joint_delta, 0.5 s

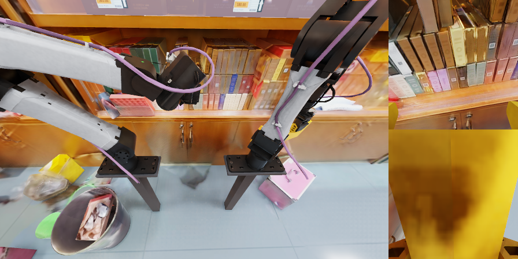R joints -51 89 55 -60 -3 15, 152 -409 563, -1 8 -100, -92 -38 -2, 50. L joints -78 56 38 -28 -66 -38, 193 43 718, 95 -9 -30, -13 -99 -9, 92. Camera -252 5 928, 73 -3 -69, -2 -100 1

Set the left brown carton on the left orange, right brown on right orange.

R412613556573514377459 L564519532570533559501
